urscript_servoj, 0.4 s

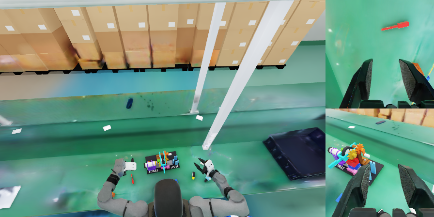R joints -49 -116 96 -23 90 -45 27, 259 -218 229, 79 56 -25, 58 -82 -1, 40. L joints -82 90 -83 -4 -12 23 -72, 261 279 134, 4 4 -100, -100 -5 -4, 39. Camera -47 25 1129, 66 -4 -75, -7 -100 -1
servoj([-0.8606, -2.0333, 1.6692, -0.3993, 1.5742, -0.7818, 0.4662]) # right
rq_move(132) # right
servoj([-1.4264, 1.5631, -1.4416, -0.0677, -0.2045, 0.3939, -1.2568]) # left
rq_move(135) # left

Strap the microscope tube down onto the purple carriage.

rq_move(131) # right
servoj([-1.3007, 1.7199, -1.5005, 0.1603, -0.1935, -0.1124, -1.2096]) # left
rq_move(139) # left
